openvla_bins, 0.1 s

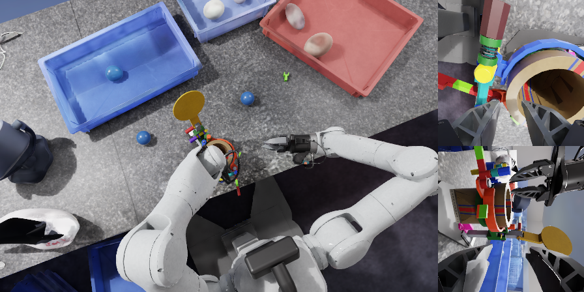R 179 -11 1076, -99 3 12, -12 -30 -95, 44. L 18 73 1061, 21 8 97, -54 -82 19, 23. Camera 1257, 0 -24 -97

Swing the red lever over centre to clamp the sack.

132 127 130 127 131 127 140 127 128 125 128 128 128 78
